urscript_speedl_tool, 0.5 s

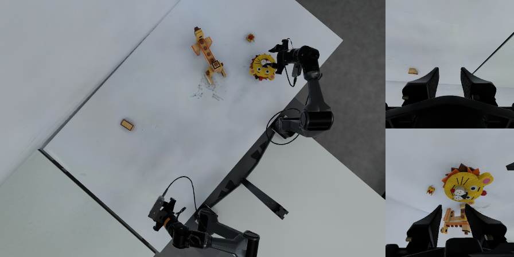R 347 1199 368, -44 87 22, -17 16 -97, 51. L -154 1170 -284, -49 82 29, -51 0 -86, 39. Camera 1340, 0 100 4, 100 0 0

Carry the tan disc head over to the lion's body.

speedl(in_tool([0.018, 0.010, 0.016, -0.05, -0.02, 0.16]), a=5) # right
rq_move(120) # right
speedl(in_tool([0.000, 0.000, 0.000, 0.00, 0.00, 0.00]), a=5) # left
rq_move(156) # left
